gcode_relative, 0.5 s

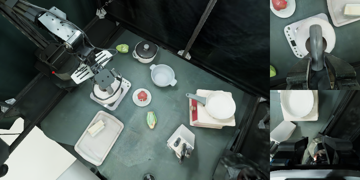R 156 -347 261, -3 8 -100, 43 -90 -8, 30. L 7 212 196, -2 -18 -98, -97 23 -2, 16. Camera -115 -31 730, 29 19 -94, 55 -83 0

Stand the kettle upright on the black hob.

T1 G91 G1 X0.1 Y-0.1 Z0.0 A0.0 B0.0 C0.0 S30.1
T2 G91 G1 X0.8 Y1.1 Z-1.0 A-0.3 B-0.1 C-0.2 S0.0
